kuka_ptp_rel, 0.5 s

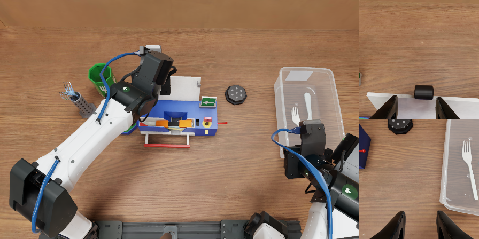R joints -34 51 56 -66 -22 -34, 209 -318 213, 57 5 -82, 9 -100 0, 29. L joints -32 101 86 -33 -22 -24, 440 46 203, 71 -1 -71, -1 -100 0, 35. Camera 53 -32 861, 35 1 -94, -1 -100 -1

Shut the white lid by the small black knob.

R: GRIP(29.9)
L: PTP_REL {A1 0.83, A2 1.69, A3 0.00, A4 1.99, A5 0.54, A6 0.68}
L: GRIP(35.0)
